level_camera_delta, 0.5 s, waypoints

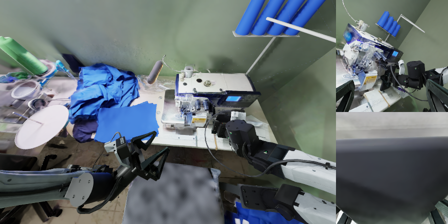R 265 473 213, 9 57 82, 99 -1 -11, 92. L -43 321 79, 72 -17 67, 49 -56 -67, 97. Camera 566, -3 86 51, 100 4 0

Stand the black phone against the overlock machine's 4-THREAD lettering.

R503502500499501498488 L500500500500500500501
